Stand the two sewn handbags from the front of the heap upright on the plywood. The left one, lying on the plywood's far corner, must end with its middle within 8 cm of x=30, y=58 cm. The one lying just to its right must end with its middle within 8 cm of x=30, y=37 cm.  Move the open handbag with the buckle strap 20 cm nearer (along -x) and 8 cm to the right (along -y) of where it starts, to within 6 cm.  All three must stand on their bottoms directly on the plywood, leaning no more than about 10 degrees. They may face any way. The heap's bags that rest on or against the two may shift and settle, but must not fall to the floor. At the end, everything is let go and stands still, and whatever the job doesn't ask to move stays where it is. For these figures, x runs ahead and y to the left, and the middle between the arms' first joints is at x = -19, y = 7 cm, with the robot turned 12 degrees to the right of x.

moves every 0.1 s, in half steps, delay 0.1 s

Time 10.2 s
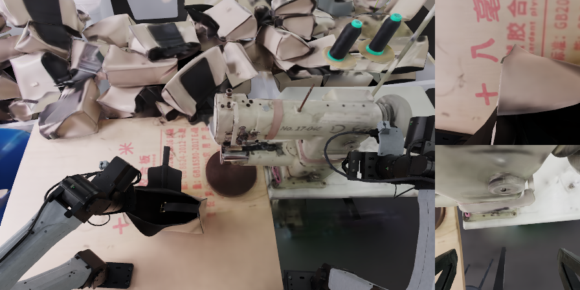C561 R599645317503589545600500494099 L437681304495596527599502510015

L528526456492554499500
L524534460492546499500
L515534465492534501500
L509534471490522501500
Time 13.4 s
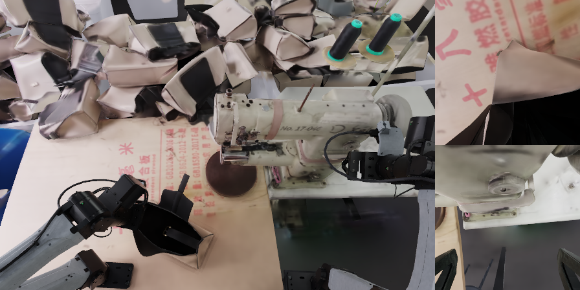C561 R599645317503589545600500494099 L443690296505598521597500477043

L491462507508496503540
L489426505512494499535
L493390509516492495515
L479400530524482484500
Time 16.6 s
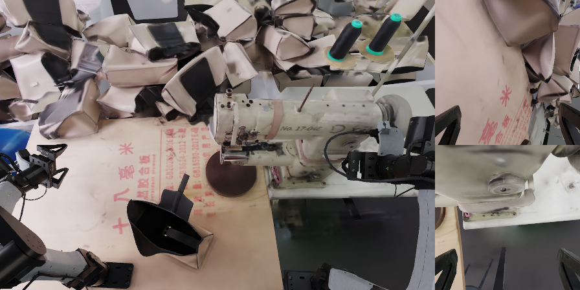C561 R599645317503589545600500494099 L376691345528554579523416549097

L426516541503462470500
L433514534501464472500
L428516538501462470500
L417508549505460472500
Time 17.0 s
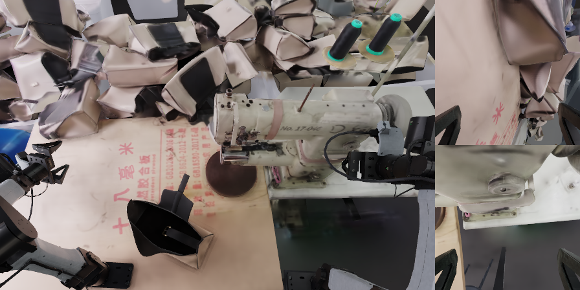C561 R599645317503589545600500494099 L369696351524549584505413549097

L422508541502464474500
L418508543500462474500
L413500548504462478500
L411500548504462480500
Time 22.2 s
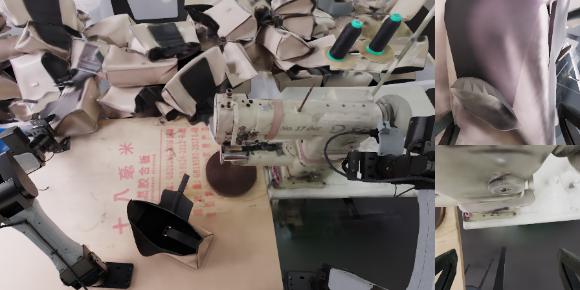C561 R599645317503589545600500494099 L353705385509541591473413542098

L503514506
L504514504
L502512502
L502512500
L502512500
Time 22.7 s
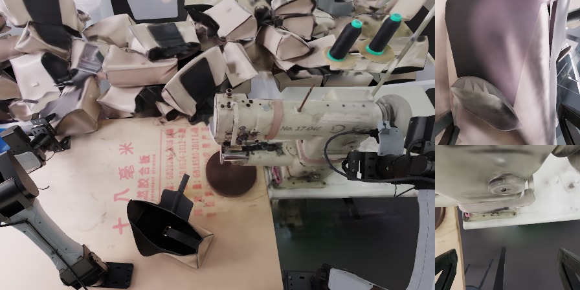C561 R599645317503589545600500494099 L353705386509541591473413541098

L502512498
L502512498
L504512496
L504512496
L504512496
L502510496
L502510496
L502510496
L502510496496500498460
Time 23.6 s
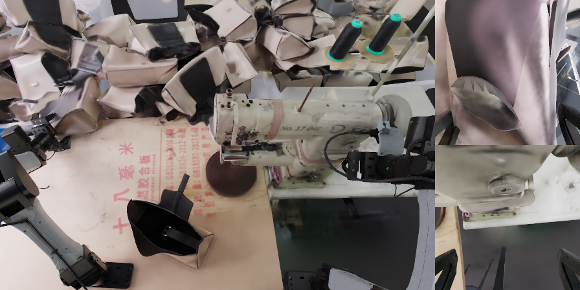C561 R599645317503589545600500494099 L353705387509540591473413541098

L502510496496500498460
L500502496498500500460
L500502496498500500460
L500502496498500500460
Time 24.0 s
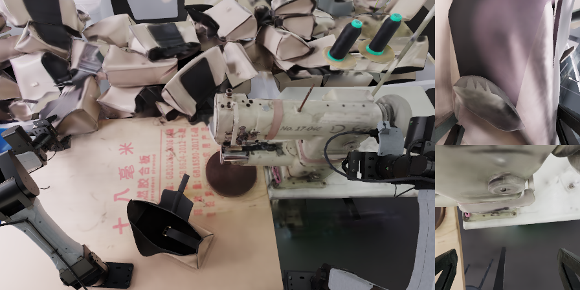C561 R599645317503589545600500494099 L353706387509541591472413542088

L497488484
L493476471
L491460461
L486448453
L487436449
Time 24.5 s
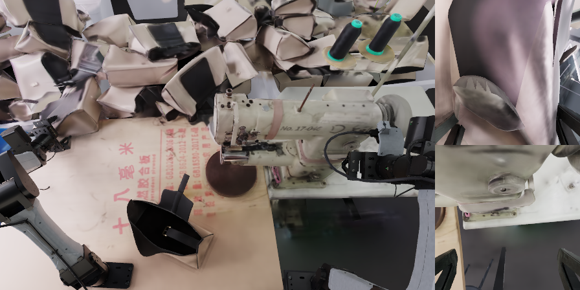C561 R599645317503589545600500494099 L354706385510544590472415544088

L481424446508500501490
L478428458510498501490
L478430472512498501490
L477432484514498503490
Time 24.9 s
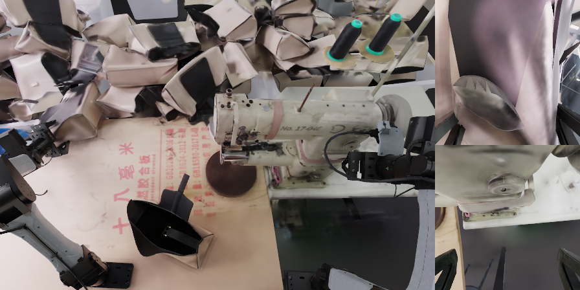C561 R599645317503589545600500494099 L354705379511547588472417548088

L479434486514496503490
L479432486514496503490
L479434486514496503490
L481434492514498505490
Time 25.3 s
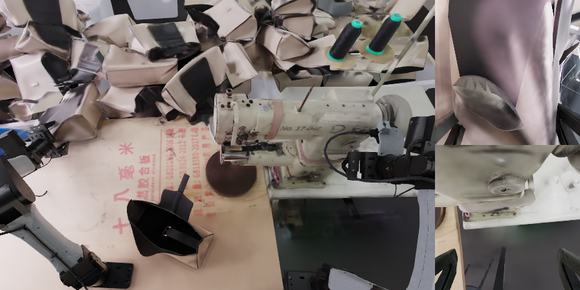C561 R599645317503589545600500494099 L354705378511547588471417548088

L486438501514500505490
L497442510513504507490
L505456512510506505490
L505474511508506505490
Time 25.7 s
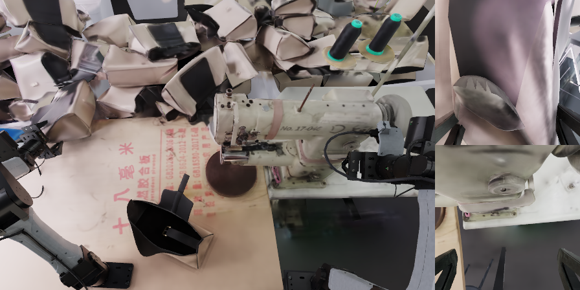C561 R599645317503589545600500494099 L351700376509544589470416545088

L503484508506504503490
L499488508
L497492506
L495494506
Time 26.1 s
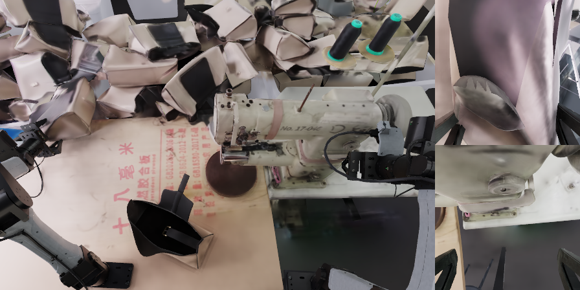C561 R599645317503589545600500494099 L352698377510543590471415543088

L495494506
L495494506
L496496504
hold
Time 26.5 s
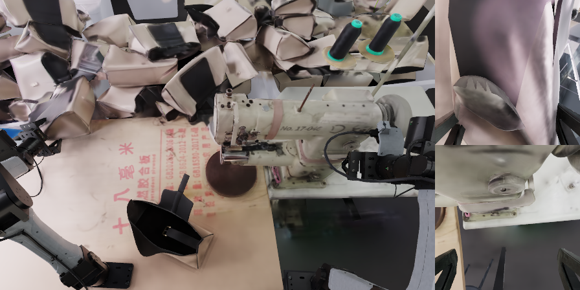C561 R599645317503589545600500494099 L351697377510542590471414543088

hold
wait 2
L489494485501502516490
L481484468503504532490
L476476454504506547490
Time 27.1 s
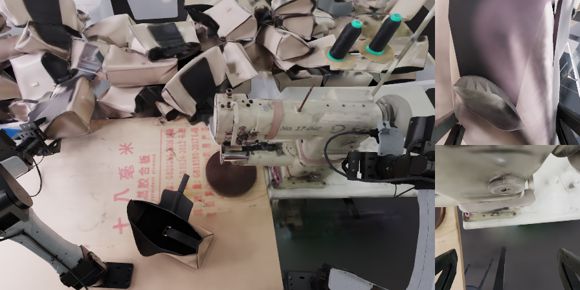C561 R599645317503589545600500494099 L351697377510541590472414542088

L471472441505506553490
L474480437503508555490
L480492438499508554490
L488498439499510554490
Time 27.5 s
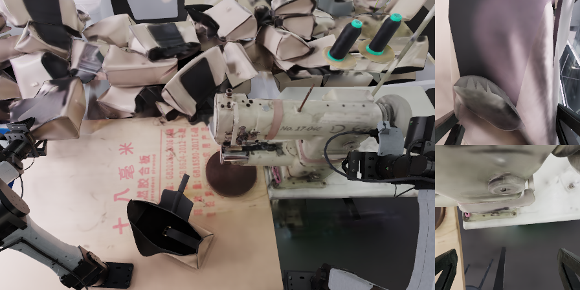C561 R599645317503589545600500494099 L345689372503538593496408538088

L491498441499510554490
L495494443499510554490
L499494446499510554490
L505494448499510554490
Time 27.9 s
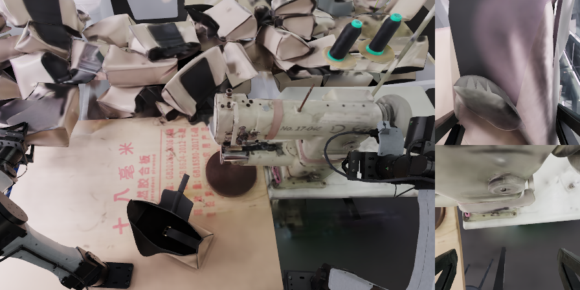C561 R599645317503589545600500494099 L341684363495535594527410535088

L509496451499510552490
L512500453499510550490
L514500455499508550490
L514502455497508550490
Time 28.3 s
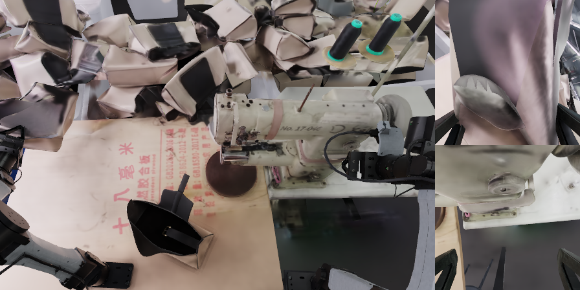C561 R599645317503589545600500494099 L341678358491529595553420529088

L514502455497508550490
L514504455497506550490
L514508457497506550490
L516514457498506548490
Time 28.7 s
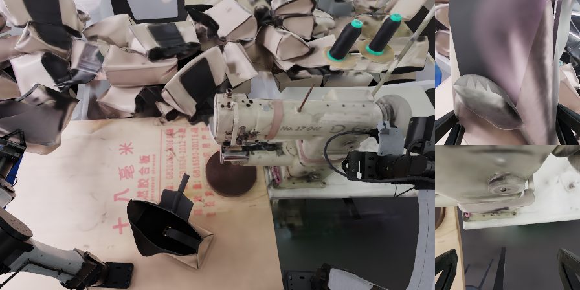C561 R599645317503589545600500494099 L342673352488522597575438524088

L516518459498506548490
L516522457498506548490
L518526459498506548490
L518530459498506546490
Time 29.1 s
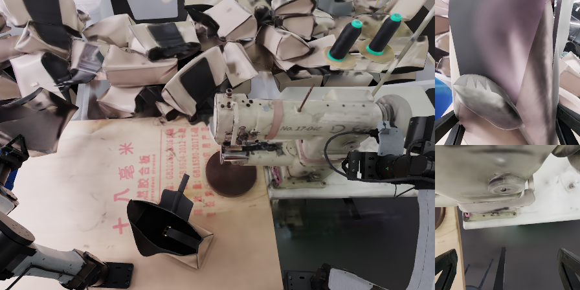C561 R599645317503589545600500494099 L343670348487514598590461518088

L520534462496504546490
L520538462496504546490
L520538462498504546490
L517540463498504544490
